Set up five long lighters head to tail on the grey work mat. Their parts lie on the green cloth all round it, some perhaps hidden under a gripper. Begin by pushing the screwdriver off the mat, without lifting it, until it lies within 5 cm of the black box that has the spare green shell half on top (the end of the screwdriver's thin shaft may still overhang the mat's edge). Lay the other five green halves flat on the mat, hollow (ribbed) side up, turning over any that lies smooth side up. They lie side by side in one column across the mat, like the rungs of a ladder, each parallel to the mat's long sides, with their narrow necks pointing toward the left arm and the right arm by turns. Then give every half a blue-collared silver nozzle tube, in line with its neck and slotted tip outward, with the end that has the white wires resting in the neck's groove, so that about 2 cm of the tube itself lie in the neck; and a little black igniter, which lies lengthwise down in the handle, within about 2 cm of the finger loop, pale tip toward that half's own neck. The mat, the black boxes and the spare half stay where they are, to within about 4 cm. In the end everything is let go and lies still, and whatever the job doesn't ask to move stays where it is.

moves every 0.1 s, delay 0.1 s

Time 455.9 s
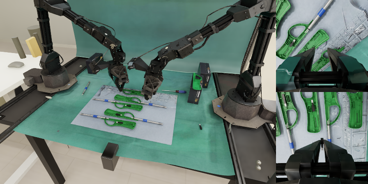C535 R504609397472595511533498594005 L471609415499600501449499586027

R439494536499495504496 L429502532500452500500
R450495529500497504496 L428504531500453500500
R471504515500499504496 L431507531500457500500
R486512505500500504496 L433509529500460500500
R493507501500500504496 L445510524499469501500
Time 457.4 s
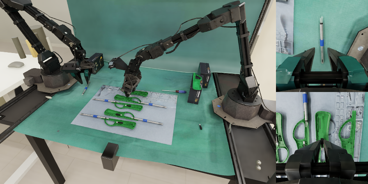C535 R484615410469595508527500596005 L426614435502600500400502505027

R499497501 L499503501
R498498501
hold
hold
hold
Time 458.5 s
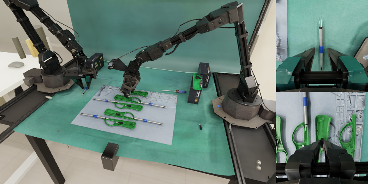C535 R482616410466594509526500597005 L425622435500600500400500504027

R503510498
R503509498
R503510498
R503510498
R502507498
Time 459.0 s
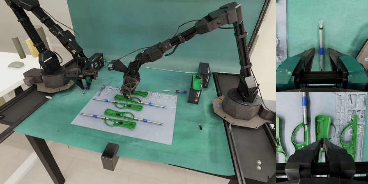C535 R482618411466594509526500597005 L426623435501600500400501504027

R502504498
R502503499
R501502499
hold
hold
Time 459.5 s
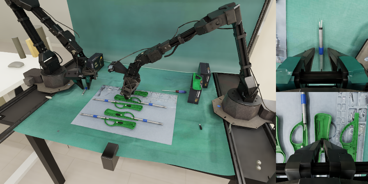C535 R482619410467594509526500597005 L425623435500600500400500504027

hold
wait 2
R501501499499500499521 L501500499500500500473
R500500499499500499521 L501500499500499500473
R500500500500500500515 L500500500500499500487
R499498500 L500500499500500501492
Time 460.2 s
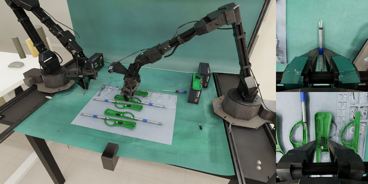C535 R483620410469595508526500596024 L425623435500600500400500503009

R498498501 L500500499500500500492
L500500500500500500492
R499498500
R498487500 L501492500
R497476500500500502500 L502484499500500498492
R509467493498504502500 L513473499499491498492
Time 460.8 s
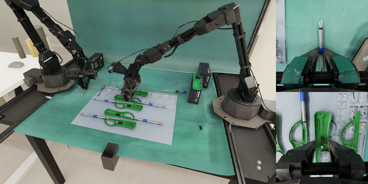C535 R483619410470595509526500597024 L425622435499600500400499503009

R521462485496508503500 L524465499499482497492
R545471470491521500500 L540467499499466498492
R561480460486531497500 L550471500500454498492
R571489455484539493500 L557479500500449499492
R574495454484543491500 L558486500500448499492
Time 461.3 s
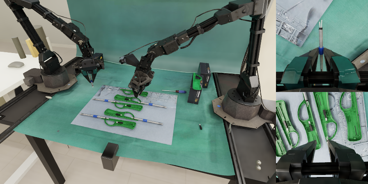C535 R499608400472596506555511583024 L438611434500600500410500457009

R575499455486546490500 L560491501500449498492
R576503455487547489500 L561495501500451498492
R577505455490543488500 L556498501500461497492
R577507456493540488500 L550500502500470497492
R576509458496532488500 L529508502500483497492
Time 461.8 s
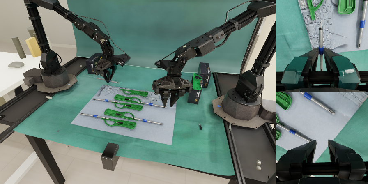C535 R532607379487599500597513521024 L462610433499600500463500407009

R574511459498524489500 L511516503500494497492
R562512468500513491500 L505510502500499497492
R551513476502505492500 L502503503
R533518489502501495500 L503497503
R522523499502500496500 L501497503
